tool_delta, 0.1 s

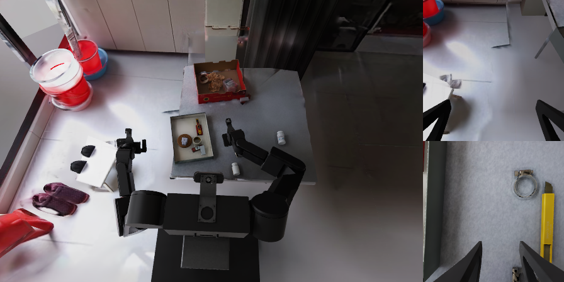R 114 1190 634, -11 93 36, 96 1 27, 41. L -394 1155 609, 0 62 78, 100 3 -2, 99. Camera 1255, 1 88 47, 100 -1 0

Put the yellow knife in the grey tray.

R503544502499498502505 L500500500
